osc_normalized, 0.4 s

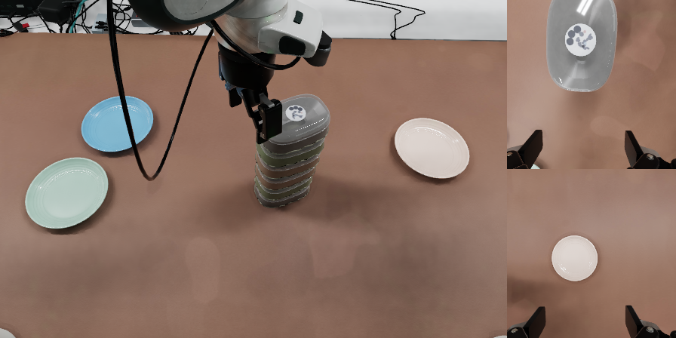R 534 -561 477, 3 0 -100, 0 -100 0, 88. L 362 8 343, -2 -1 -100, -86 -51 2, 88. Camera 0 0 802, 51 0 -86, 1 -100 1

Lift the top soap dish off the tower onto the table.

[0.000, 0.000, 0.000, 0.000, 0.000, 0.000, -0.99, -0.007, -0.013, -0.006, -0.002, -0.008, -0.013, -1.00]
